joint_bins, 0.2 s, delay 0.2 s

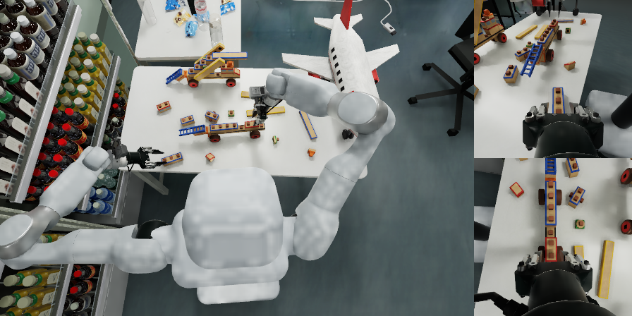R joints 60 61 -114 87 64 -19 -48, 513 -127 124, -1 25 -97, 100 3 0, 41. L joints -83 -5 144 -102 -47 -3 47, 384 287 68, 19 -67 -72, -96 -27 -1, 47. Camera -27 -25 1216, 32 -1 -95, -6 -100 -1

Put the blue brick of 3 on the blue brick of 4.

128 128 128 128 128 128 128 117 129 127 128 128 128 128 128 136
